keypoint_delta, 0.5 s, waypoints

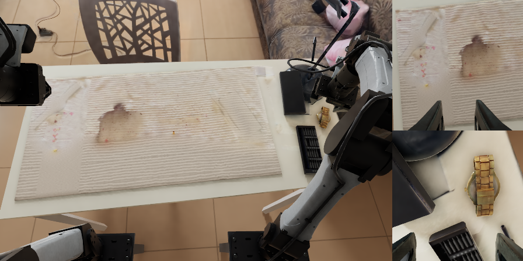R 428 632 401, 10 99 6, 91 -6 -42, 67. L -286 408 275, -2 87 49, 100 0 3, 29. Camera 728, 4 90 43, 100 -5 0

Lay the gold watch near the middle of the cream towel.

R557502514483496507464507458 L501497498504500501495499501
